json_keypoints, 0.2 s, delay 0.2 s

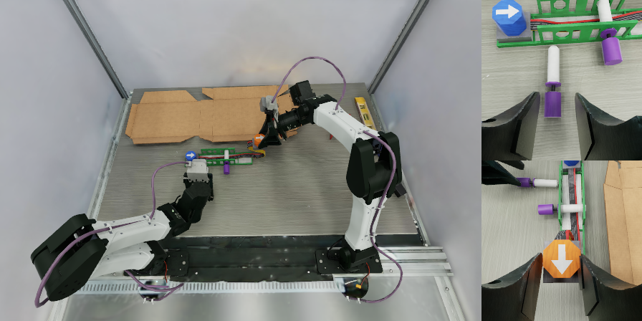R 378 -39 151, -7 90 -43, 99 4 -9, 38. L 260 165 59, 90 -6 -42, -6 -100 1, 40. Camera -112 24 853, 50 1 -87, -1 -100 -2
{"right": {"points": [387.4, -147.0, 202.9, 349.6, -40.2, 153.7, 407.2, -38.1, 148.2]}, "left": {"points": [151.9, 171.7, 110.0, 258.7, 134.7, 59.6, 262.2, 194.7, 58.8]}}

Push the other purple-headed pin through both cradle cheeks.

{"right": {"points": [393.8, -88.6, 226.4, 381.1, 19.3, 174.5, 401.1, 19.6, 174.0]}, "left": {"points": [148.1, 175.7, 105.2, 253.6, 138.5, 52.3, 257.7, 198.8, 52.5]}}
